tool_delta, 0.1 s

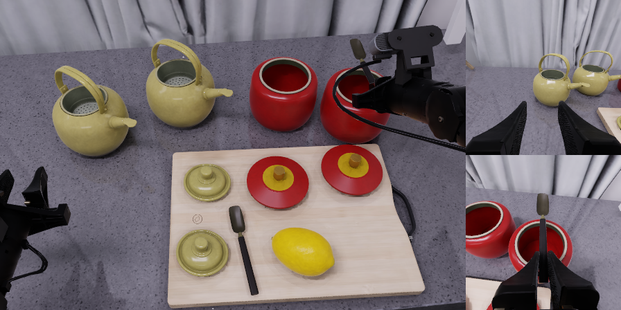R 241 503 510, -14 62 77, 98 -1 19, 11. L -280 480 319, -7 21 98, 100 -1 7, 39. Camera 641, 0 80 60, 100 0 0

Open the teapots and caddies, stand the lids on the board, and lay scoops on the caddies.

R487499510501498499489 L500500500500500500501
